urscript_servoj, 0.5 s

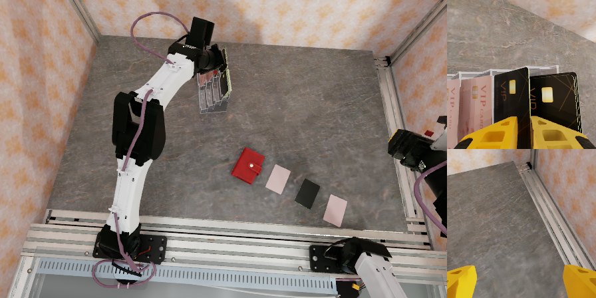R joints -12 47 58 -47 6 4, 252 -372 281, 77 -26 -58, -32 -95 0, 66. L joints -13 140 124 -30 6 -37, 606 102 98, 62 -29 -73, 14 -88 46, 10. Camera 8 51 780, 37 1 -93, 6 -100 1
servoj([-0.2036, 0.8120, 1.0093, -0.8187, 0.1015, 0.0766]) # right
rq_move(74) # right
servoj([-0.2274, 2.4515, 2.1665, -0.5298, 0.1020, -0.6476]) # left
rq_move(229) # left

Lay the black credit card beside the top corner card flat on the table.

rq_move(73) # right
servoj([-0.2039, 2.4079, 2.1295, -0.5669, 0.1133, -0.6366]) # left
rq_move(245) # left
